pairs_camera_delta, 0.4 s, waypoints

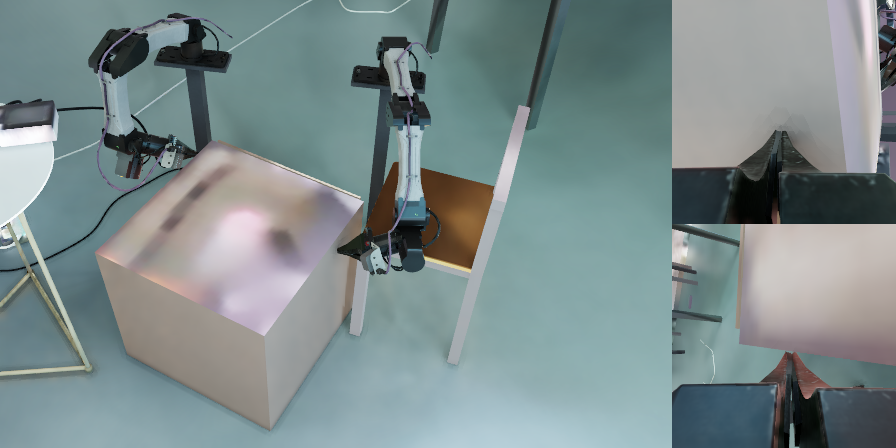R -395 -198 2032, 92 21 35, -28 94 18, 0. L 16 70 1839, -96 27 11, -29 -88 -37, 0. Camera 1802, 4 -68 -73

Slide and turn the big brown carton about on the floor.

R: position x=-1 y=+5 z=-13 rotation rx=-2.2 ry=+3.3 rz=+1.0 | L: position x=-32 y=-26 z=-5 rotation rx=+5.5 ry=-0.7 rz=+5.3
